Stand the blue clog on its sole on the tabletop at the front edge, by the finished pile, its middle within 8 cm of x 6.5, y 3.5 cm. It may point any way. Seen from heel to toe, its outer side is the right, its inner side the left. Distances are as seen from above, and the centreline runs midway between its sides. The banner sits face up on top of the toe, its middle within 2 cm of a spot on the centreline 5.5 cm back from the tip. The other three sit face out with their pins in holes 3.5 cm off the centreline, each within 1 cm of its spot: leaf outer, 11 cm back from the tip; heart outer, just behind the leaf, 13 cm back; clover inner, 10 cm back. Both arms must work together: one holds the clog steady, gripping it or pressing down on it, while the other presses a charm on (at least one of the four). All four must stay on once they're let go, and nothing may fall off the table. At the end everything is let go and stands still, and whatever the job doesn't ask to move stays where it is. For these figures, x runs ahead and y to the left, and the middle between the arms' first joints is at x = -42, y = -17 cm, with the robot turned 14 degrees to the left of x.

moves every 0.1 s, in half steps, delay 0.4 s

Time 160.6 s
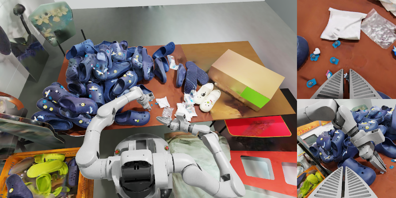C557 R515771381415526545552542575003e599744260 L504824431530594515543501410012e435704359

L499506492
L499506492
L499504492
L499504492
L499504492
L501504493
L501504493
L500504494
L500502494
L501502493
L501502496
L501504496
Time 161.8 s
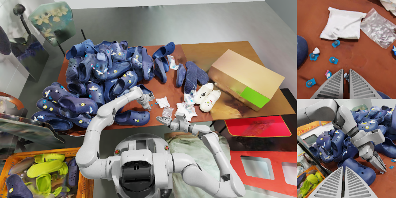C557 R515771381415526545552542575003e599744260 L504824431530594515543501410012e436704359

L500504494
L500502494
L498502496
L500502497
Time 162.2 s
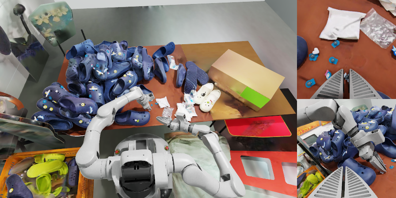C557 R515771381415526545552542575003e599744260 L504824431530594515542501409012e435704359

L500502497
L501502496
L500502494
L500502494
L498502496
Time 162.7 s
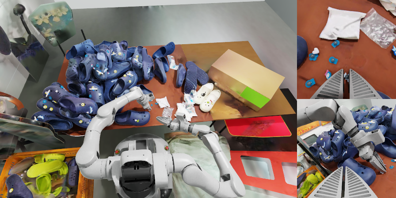C557 R515771381415526545552542575003e599744260 L504824431530594515542501409012e435704359

L500502497
L500502497500500500495
L501502496500500500495
L500502497500500500495
L498502499
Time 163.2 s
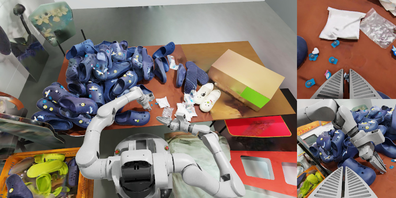C557 R515771381415526545552542575003e599744260 L504824431530594515542501409012e435704359

hold
hold
L498502499498498499507
hold
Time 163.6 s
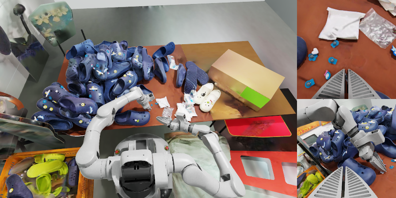C557 R515771381415526545552542575003e599744260 L504824431530594515542501409005e435704359

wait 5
R499498502506498500500 L500472497
R496498505510494501500 L500442497
R496500505510494501500 L499422504500500500500
R496500507513492501500 L496418502494492489500
R495498506513490501500 L498416490486486480500
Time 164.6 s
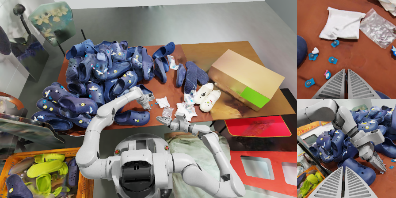C557 R515770381414525545552540575003e599744261 L504823429530594514543499410005e434703360

R498498506510494501500 L491446492489490485500
R496498507511494499500 L492456491488490484500
R493500505513492501500 L499448483483486477500
R495498509517490502500 L493448483480482474500
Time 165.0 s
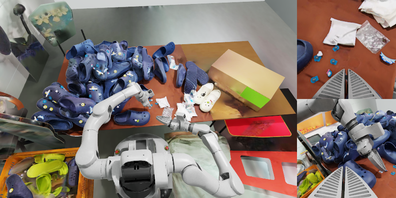C557 R514770382412521542547534581003e598746263 L504808429537592511547492412005e427698360

R495498509517490502500 L492456479478482473500
R496496510517490502500 L492458479478484473500
R495496509516490500500 L492460479480484474500
R496496510517490499500 L493458481480482474500
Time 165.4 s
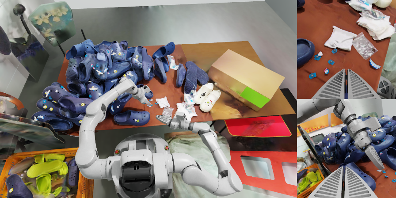C557 R513770383409517539542527587003e598747266 L504798427549587506553476419005e418697359

R495496509518490500500 L492462482480482474500e454504486
R496496510517490502500 L488466484480482474500e455504484
R496494510517490502500 L484458497483482477500
R495494512518490500500 L487458491483482477500
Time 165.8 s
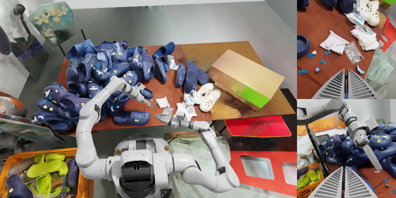C557 R513769385407512534536517592003e597750271 L504788424565576501556454431000e409699357

R500500500500500500500 L500500500500500500500
R500500500500500500500 L500500500500500500500
R495504493 L513474501498498493500
R497506497 L499488502
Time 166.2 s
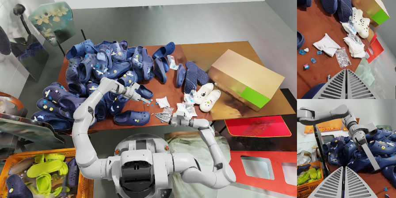C557 R512768386404508528529506596003e595753276 L503779421578563501553435445000e401701354

R498504499 L500504497
R497504497
R495504496
R495504496
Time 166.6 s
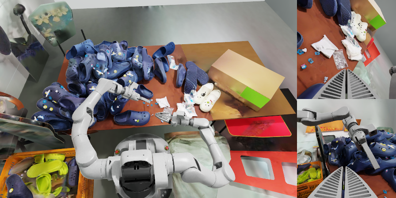C557 R512767387404507528529505596003e595753277 L502779421578563501553435446000e400702353

R498532511495512493529
R500558527492524488529
R503570530492530485516
R502570528490530484500
R502570528489530485500
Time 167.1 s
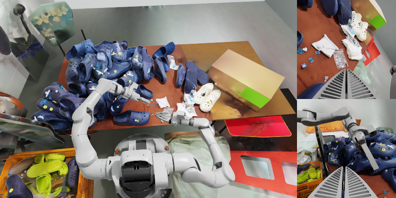C557 R512769388406509531532505595016e595753275 L502779421578563501553435446000e400702353

R503570527489530485500
R500572524491530486500
R497574524491528486500
R496574526491526486500
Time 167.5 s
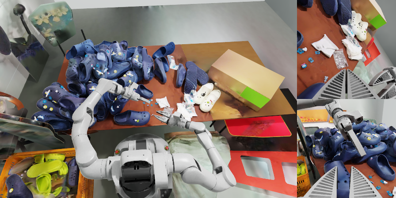C557 R513780395415520548550505586031e594753269 L503779421578563501553435446000e400702353

R493570529492524488500
R494550524495518490500
R492548525497514495500
R486556525498510496500e463532512
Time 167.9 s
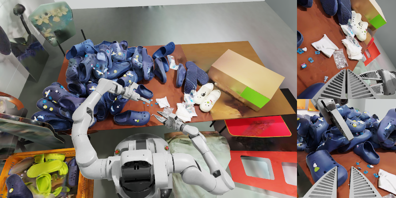C557 R515796403431533565569503572031e591755265 L503779421578563501553435446000e400702353

R488558526498508496500e461532517
R493534520498506499500
R492528515
R491532511
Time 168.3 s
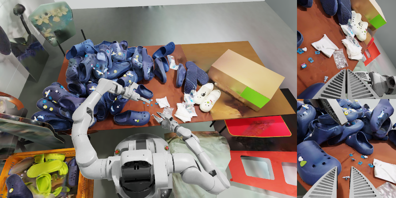C557 R513806407440537570576501565031e587758266 L503779421578563501553435446000e400702353

R488530511
R489522509
R491518508
R490516505
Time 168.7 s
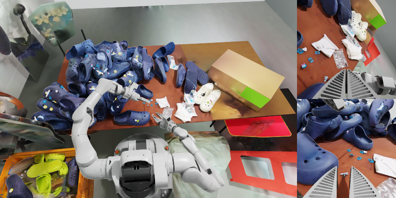C557 R512815411443539572578501562031e581763268 L503779421578563501553435446000e400702353

R490514502
R492512501
R492512501
R492514501
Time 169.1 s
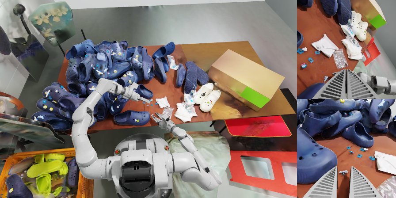C557 R511818413443539572579501562031e579764270 L503779421578563501553435446000e400702353

R492512501
R493508499
R494504498
R494502498
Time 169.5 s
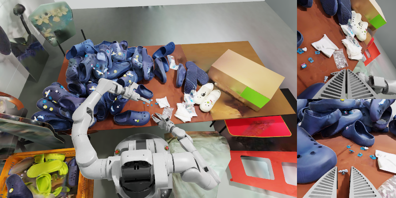C557 R510820414443539572579501562031e578765271 L503779421578563501553435446000e400702353

R493502496
R493504496
R494504495
R495504496
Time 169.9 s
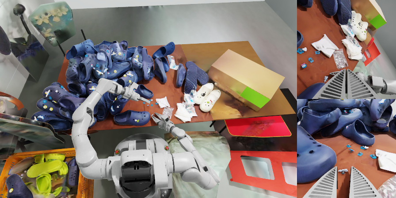C557 R510821414443538572579501562031e578765272 L503779421578563501553435446000e400702353

R495504496
R495504496
R495504496
R495504496
R495502496
R497500497
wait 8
R496504502
R493506505
R494504510
R497504513
R497504513
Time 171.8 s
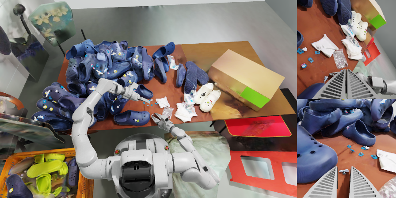C557 R509821413442538572578501562031e578766272 L503779421578563501553435446000e400702353

R495502512
R496502510
R498504509
R501504508
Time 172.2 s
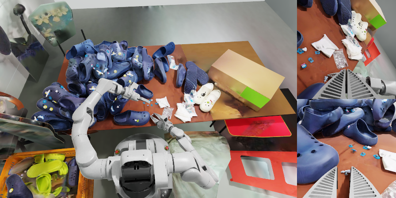C557 R507822415442539572578501562031e577766273 L503779421578563501553435446000e400702353

R499502510
R499504510
R500500500
R500500500
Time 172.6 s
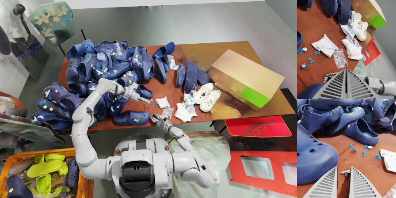C557 R506823415442539572578501562031e576767274 L503779421578563501553435446000e400702353

hold
hold
hold
R502500501500500500495
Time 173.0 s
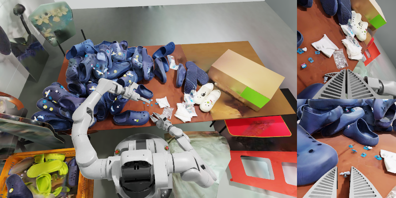C557 R506823416442538572578501562031e575767274 L503779421578563501553435446000e400702353

R502500501500500500495
R502500501500500500493
R502500501500500500493
R502500501500500500493
R502500501500500500493
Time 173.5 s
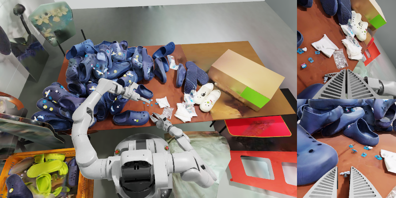C557 R506823416442538572578501562026e575767274 L503779421578563501553435446000e400702353

R502500501500500500495
R502500501500500500495
R502500501500500500507
hold
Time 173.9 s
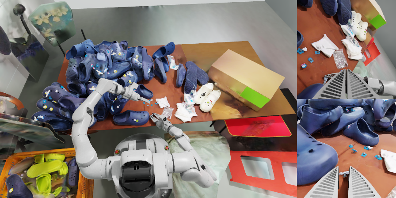C557 R506823416442538572578501562024e575767274 L503779421578563501553435446000e400702353

hold
hold
R505498497 L480502501508508509528
R510494495 L462506504515514519528
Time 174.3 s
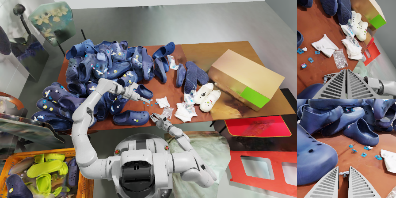C557 R506823416442538572578501562024e575767274 L503779421578563501553435446000e400702353

R517486493 L455500506520516523516
R516478490 L455500509521516521500
R511482491491494489500 L454502507518516521500
R505486494483488477500 L455500509518516521500e494450498
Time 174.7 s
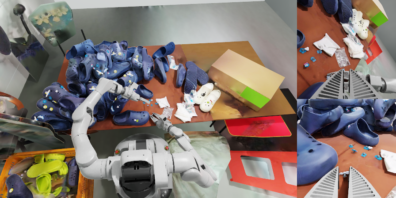C557 R507823416442539572578501562024e576767274 L499781421573568500555442440025e400699354

R505480504481486473500 L457498507520516520500e493450496
R505476510483486471500 L458490511523516520500
R504478511483486471500 L455494511521516521500
R499480510483484471500 L453502512520516523500
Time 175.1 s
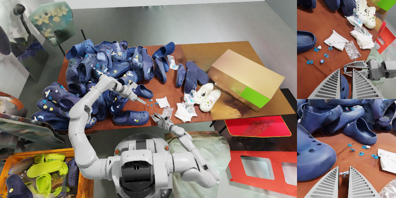C557 R509821414443545569577500564024e580765276 L490783422562578502556457429027e398694353

R501482517483484471500 L454502510520518523500
R504480522483486471500 L458502506518518521500
R506480529483486471500 L458502506518516521500
R506480532484486473500 L455502506518516521500
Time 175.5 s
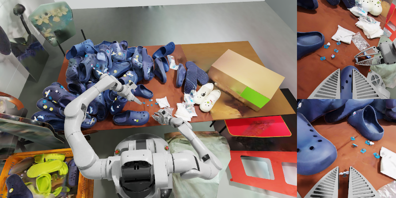C557 R510820414449567553568495573024e585761295 L480784424548587508552479417027e396685352

R513476540485488471500 L471500506512510513500
R511478539485488471500 L489498506505504504500
R506474542487488472500 L496500505e504484498
R503474542487488472500 Le506482500
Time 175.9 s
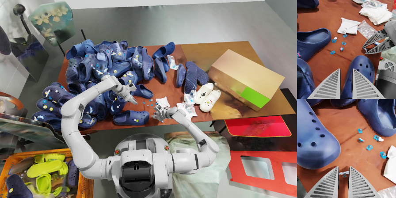C557 R510821414458584535558495581024e583755318 L471785424536592514543497410027e395681351

R501474541487486472500 L501494508
R500468545487486472500 L501496508
R497470546488486474500
R490474542487486475500
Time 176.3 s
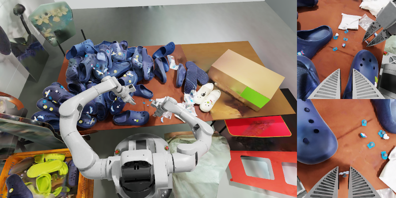C557 R513823416475595519549496587024e577743340 L470785424534593515542499409027e394679350

R488484535492490482500
R485488529496492489500
R489502512498494493500
R492506509497494495500 Le504486498
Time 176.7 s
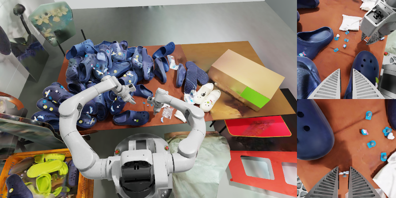C557 R515823419491599506541499591024e567730355 L470784425534593516542500409027e395678350

R495508506497494495500e471482512 Le504484498
R493508508497496495500e469482510 L500492506
R492502509498496496500 L500494503
R490500502
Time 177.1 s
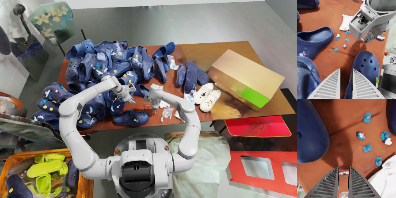C557 R514822423499600500537500593024e556723361 L470786424534593515542499409027e395678350

R493500499
R496500499
R496502499
R496502499
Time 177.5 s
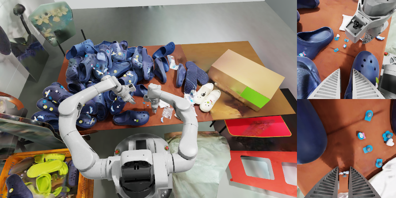C557 R514824424503600499535500594024e552722362 L470784425534593516542500409027e396676350

R496502499
R497502497
R497502497
R497502497
R497502497
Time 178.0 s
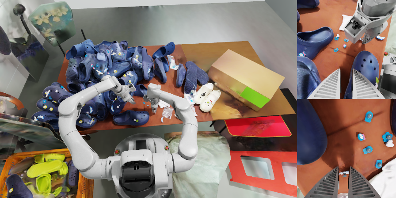C557 R514824424503600499535500594024e551721362 L470784425534593516542500409027e395676350

R497502497
R497500497
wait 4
R500504500
R500506500
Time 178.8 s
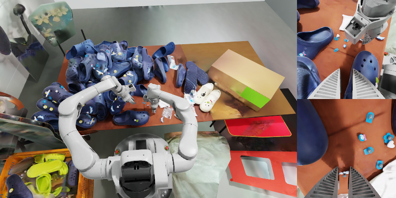C557 R513824424503600499535500594024e551722362 L470784425534593516542500409027e395676350

R500508500
R500510500
R500512500
R501512498
R500500500
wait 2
R500498500
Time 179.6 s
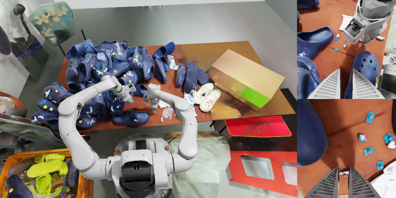C557 R513825424503600499535500594024e551722362 L470784425534593516542500409027e395676350

R500496500
R501496498
hold
R503498500500500500514
R502498501500500500512
R502500501500500500508
hold
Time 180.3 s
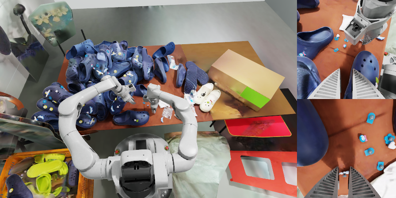C557 R513824424502600499534500594024e551722362 L470784425534593516542500409027e395676350

hold
hold
R502488501
R502476501
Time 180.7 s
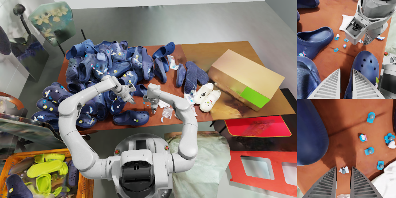C557 R513824424502600499534500594035e551722362 L470784425534593516542500409027e395676350

R499452502
R500436500
R499454502
R502482501
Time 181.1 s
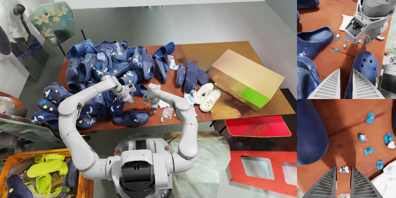C557 R513822424502600499534500594035e552720363 L470784425534593516542500409027e395676350

R500498497
R498500496
R498500496
R498500496
